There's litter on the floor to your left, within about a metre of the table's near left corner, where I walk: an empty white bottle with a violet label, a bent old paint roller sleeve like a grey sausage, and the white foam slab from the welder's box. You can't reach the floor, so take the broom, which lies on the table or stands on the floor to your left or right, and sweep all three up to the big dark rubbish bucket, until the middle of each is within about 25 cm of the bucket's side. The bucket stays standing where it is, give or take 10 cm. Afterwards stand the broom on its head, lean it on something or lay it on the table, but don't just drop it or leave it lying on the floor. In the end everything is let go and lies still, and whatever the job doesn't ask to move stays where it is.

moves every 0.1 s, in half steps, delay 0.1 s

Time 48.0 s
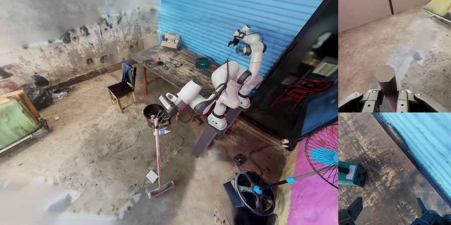C550 R758679749491588548598499519088e751627598 L490665356435564459460517590023e629615446

L497498497
hold
hold
L499504497
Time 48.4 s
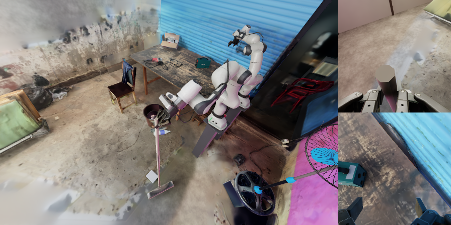C550 R758679749491588548598499519088e751627598 L490664356434563459460517590023e629615447

L499504497
L499508508
L499512516499500502490
L500524544499500504490
L501538572496500505490
L491548617495500509490
L484548649495498509490
L494530625497500508490
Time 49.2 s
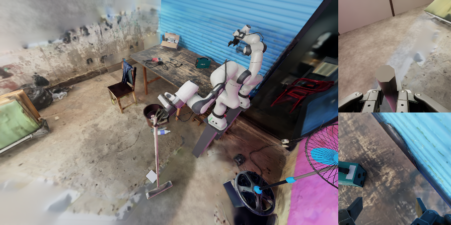C550 R758679749491588548598499519088e751627598 L487669364434562457459518589023e629615448

L479514634502498507490
L465504644503494505490
L445500665499492502490
L431496677500494500490
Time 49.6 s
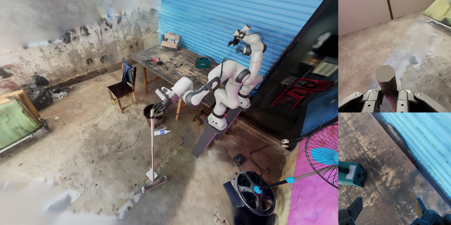C550 R758679749491588548598499519088e751627598 L480674385432559456457517589023e629614451

L422490678498494499490
L417490675
L410494670
L405500666
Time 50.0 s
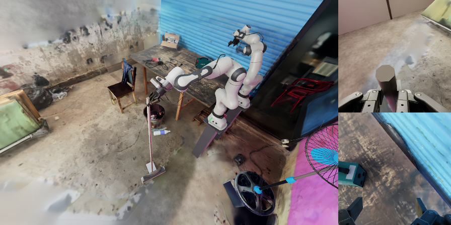C550 R758679749491588548598499519088e751627598 L470672413434560455455517588023e626614455

L403504664496502499490
L404504662496504499490
L408504661496506501490
L412502663496508501490
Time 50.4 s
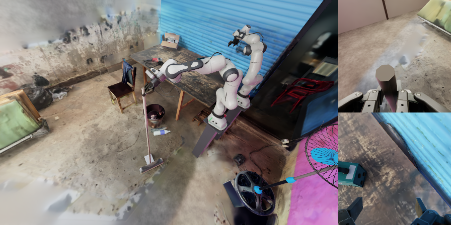C550 R758679749491588548598499519088e751627598 L458672440433560456456516588023e618618459

L420502665496508501490e422546546
L425504669496510499490e422550552
L431504675496510499490
L435506676496512499490
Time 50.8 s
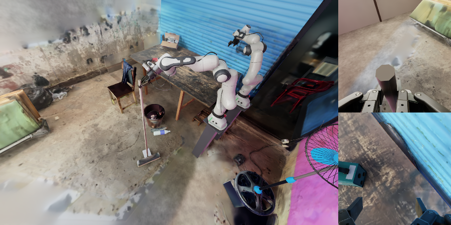C550 R758679749491588548598499519088e751627598 L448672465431559459461516591023e608623464

L441506676496512499490
L446508676496514499490
L455508673496516499490
L461506673496518499490
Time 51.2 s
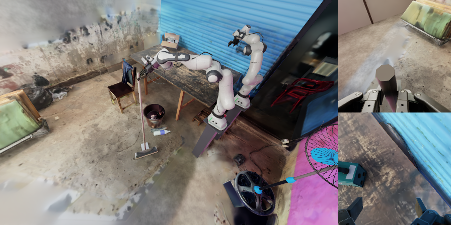C550 R758679749491588548598499519088e751627598 L441672492428559464467516593023e600630472

L472502661496520499490
L479500651496522499490
L489500635496524499490
L496500627498526499490
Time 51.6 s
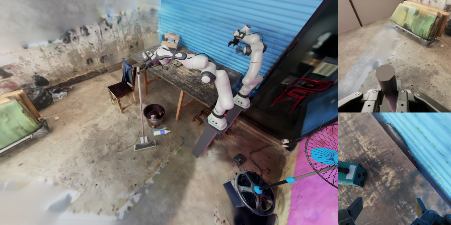C550 R758679749491588548598499519088e751627598 L439671515424559472475514596023e594636479

L503500617498526499490
L507498612498528499490
L511500607498528499490
L512502603499528497490
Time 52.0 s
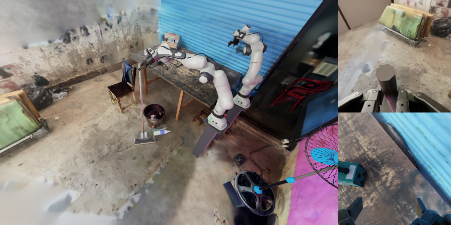C550 R758679749491588548598499519088e751627598 L439670531422559482486512598023e593639482

L514504597499526497490
L516506596501526498490e502508526
L516510590501524498490e502508526
L516510585501522498490
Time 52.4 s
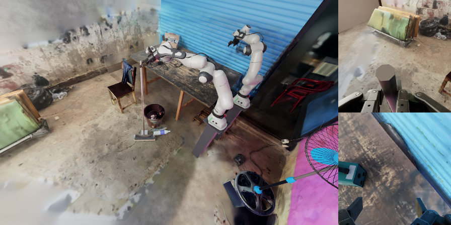C550 R758679749491588548598499519088e751627598 L441669542420559491496511599023e593639484

L513510570501518498490
L511510556501514498490
L507512542501510498490
L505512535503508499490
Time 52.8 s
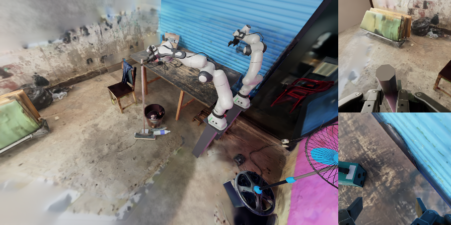C550 R758679749491588548598499519088e751627598 L443669548419559496503512599023e594639485

L504512531503508499490
L504512531503506499490
L503512528501506498490
L503514528501506496490
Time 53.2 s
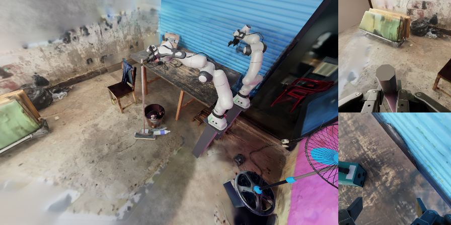C550 R758679749491588548598499519088e751627598 L443669549419559496504512599023e594639485

L504512525
L502510520
L500508513
L498508506
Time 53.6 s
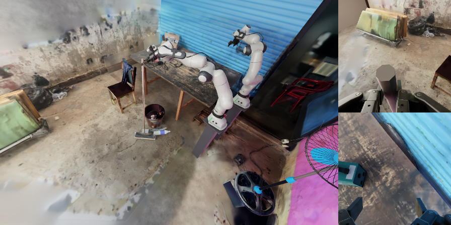C550 R758679749491588548598499519088e751627598 L444669552420560498507512599023e594640486

L497508501
L499508497
L501508498
L501508498
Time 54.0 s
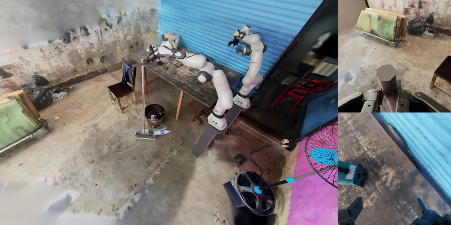C550 R758679749491588548598499519088e751627598 L443669553420560499507511599023e593640487

L503508499
L503508499
L503508499
L503508499
L503508499
L503506499
L499500485
L494492473
L485472432503500499490
L476452395505500497490
L468430350507500498490
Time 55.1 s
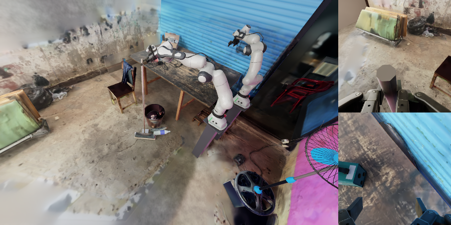C550 R758679749491588548598499519088e751627598 L441669549420561499506510599023e593640485

L468408323507500498490
L472390312506502502490
L478378312506502502490
L479368322
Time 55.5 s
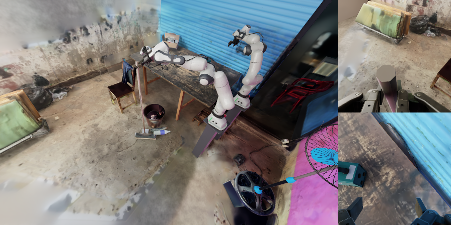C550 R758679749491588548598499519088e751627598 L433662523423564502505503600023e592639475

L475360334501504504490
L521376425492510504490
L566396511488516504490
L616432595484522503490
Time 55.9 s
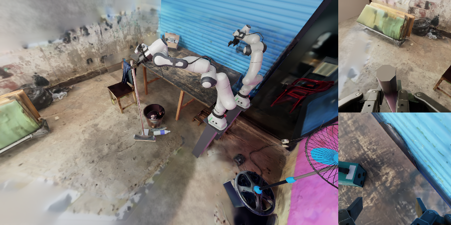C550 R758679749491588548598499519088e751627598 L430648500423563504507502600023e593636466

L654456640484524503490
L687474636484524503490e666378521
L706486615484522505490e689380521
L725492573484520505490
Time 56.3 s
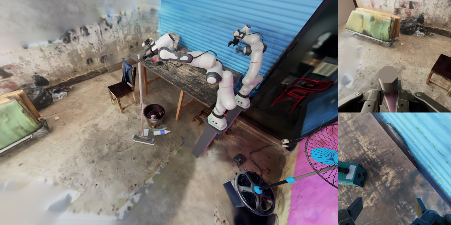C550 R758679749491588548598499519088e751627598 L446644522423563513521506598023e604627468

L735492536484518505490
L742492501483520507490
L745492480482520509490
L743494465482520511490
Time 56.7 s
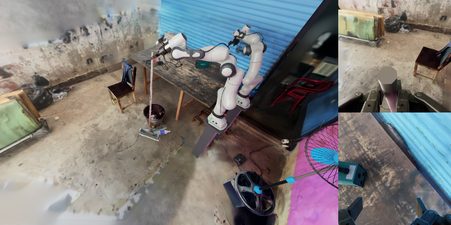C550 R758679749491588548598499519088e751627598 L475644538427564524535506593023e629614471

L743494461483520513490
L742490464485522514490
L740488464484524516490
L738484463484526516490
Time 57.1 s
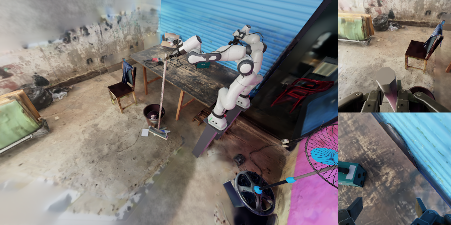C550 R758679749491588548598499519088e751627598 L507646540430565531547508588023e659611470

L735486464487526515490
L733484478491528514490
L730486492494530513490
L723488515498534512490
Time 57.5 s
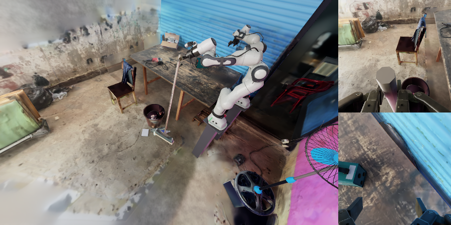C550 R758679749491588548598499519088e751627598 L539646541434565538559514580023e685617459

L717490532498536512490
L712492541501540511490
L706492545501540511490
L702492546501542511490
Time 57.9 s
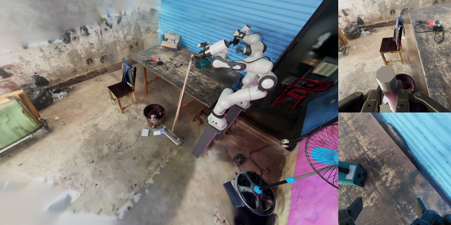C550 R758679749491588548598499519088e751627598 L570647550442564550573514567023e699627443

L698490545500542513490
L694492544500542513490
L691494540499542515490
L657520527499534515490
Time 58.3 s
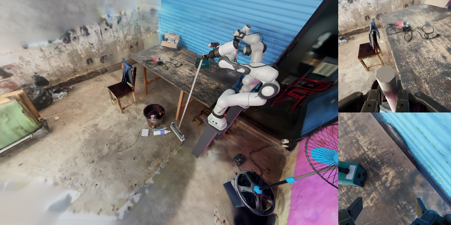C550 R758679749491588548598499519088e751627598 L601647562456564563587513548023e701635429

L623544516500526513490
L572570499500512513490
L500500500500500500490
L500500500500500500490
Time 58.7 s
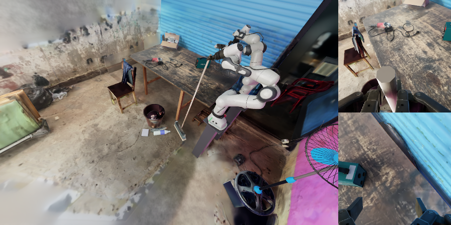C550 R758679749491588548598499519088e751627598 L618652568464565567592514536023e698638421

L491478495
L492476497
L492474497
L494474498
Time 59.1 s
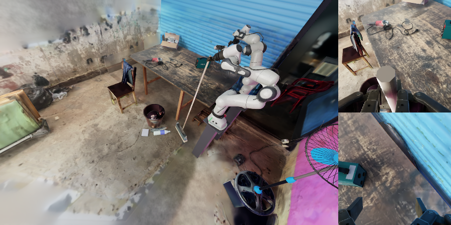C550 R758679749491588548598499519088e751627598 L618654567465565567592513536023e698638421

L494474498
L492476497
L491480495
L484488492503500503490
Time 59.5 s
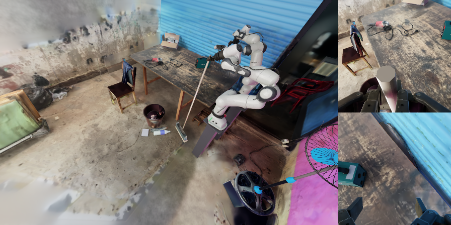C550 R758679749491588548598499519088e751627598 L618653568465565567592513536023e698638421

L478500489
L473510487502502507490
L470520488502504507490
L469532492503504509490
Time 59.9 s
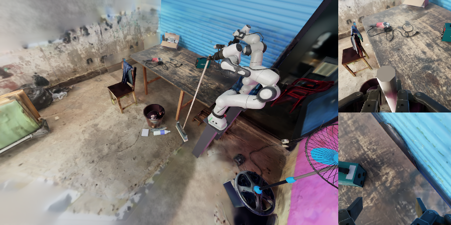C550 R758679749491588548598499519088e751627598 L616652567465564568592512537023e697637421

L470544496503504509490
L473554504503506511490
L478558508503506511490
L493562502503504509490
